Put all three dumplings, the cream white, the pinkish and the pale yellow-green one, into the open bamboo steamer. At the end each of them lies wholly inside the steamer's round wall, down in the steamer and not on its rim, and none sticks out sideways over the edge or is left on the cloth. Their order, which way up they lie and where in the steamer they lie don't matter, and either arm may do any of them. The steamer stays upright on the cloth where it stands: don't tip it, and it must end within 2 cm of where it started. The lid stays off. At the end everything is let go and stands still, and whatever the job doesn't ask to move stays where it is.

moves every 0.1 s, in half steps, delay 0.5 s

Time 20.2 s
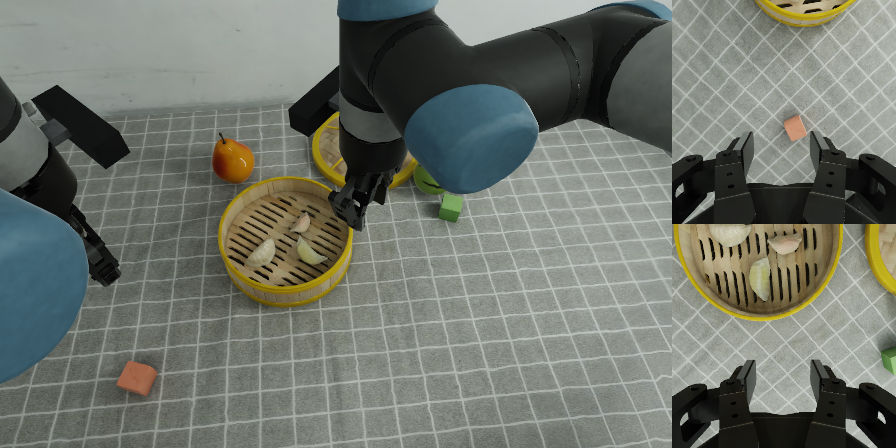C557 R506620333500600500560500580044 L429607307500600500577501436045

hold
hold
hold
hold
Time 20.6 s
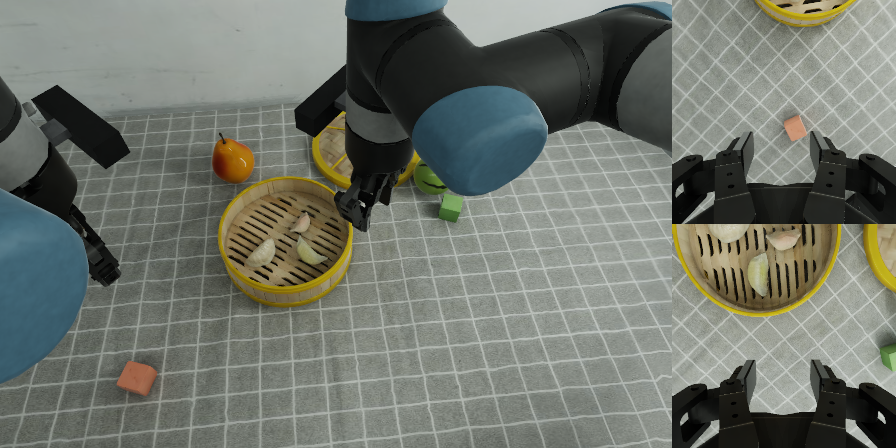C557 R507620333500600500560500580044 L429607307500600500577501436045

hold
hold
hold
hold
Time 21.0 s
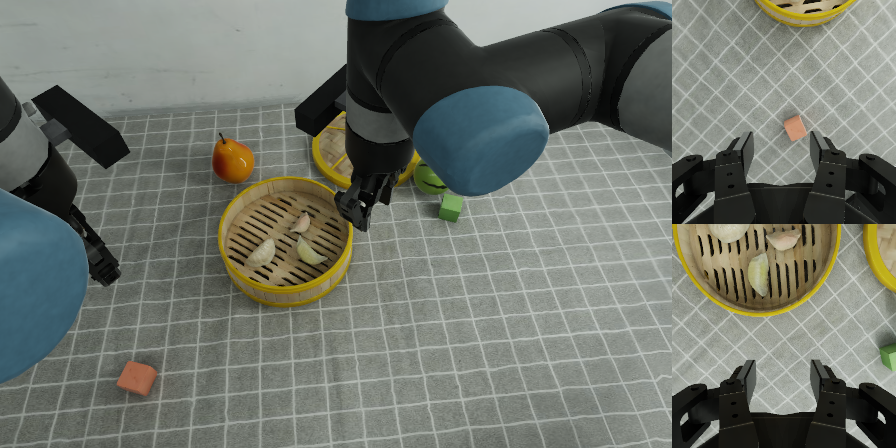C557 R507619332500600500560500580044 L429607307500600500577501436045

hold
